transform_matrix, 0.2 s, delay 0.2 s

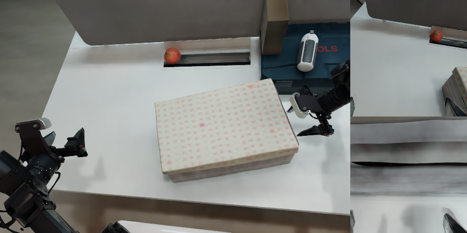R 414 -205 77, -19 64 -74, 96 27 -1, 87. L 231 410 330, 90 7 -43, 12 -99 9, 84. Camera -4 -14 879, 46 22 -86, 12 -97 -19
right matrix: -0.194 0.963 -0.186 0.414 0.719 0.268 0.641 -0.205 0.667 -0.009 -0.745 0.077; gripper: 0.087
left matrix: 0.416 0.120 0.902 0.231 0.129 -0.989 0.072 0.410 0.900 0.087 -0.427 0.330; gripper: 0.084

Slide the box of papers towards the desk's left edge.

right matrix: -0.187 0.963 -0.193 0.406 0.713 0.268 0.648 -0.178 0.676 -0.016 -0.737 0.076
left matrix: 0.416 0.121 0.901 0.231 0.130 -0.989 0.073 0.411 0.900 0.087 -0.427 0.330; gripper: 0.085
